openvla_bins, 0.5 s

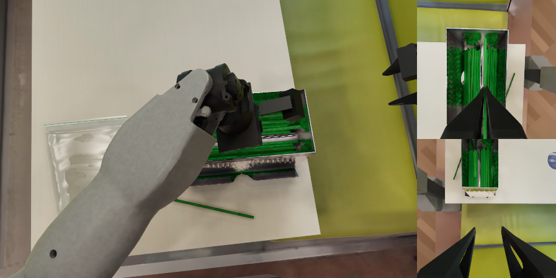R 307 -85 654, -49 20 85, -9 -98 18, 48. L 70 -14 698, 33 22 92, 12 96 -27, 4. Camera 844, 5 -27 -96

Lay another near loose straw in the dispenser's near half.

128 128 128 128 128 128 142 127 143 169 98 126 128 0
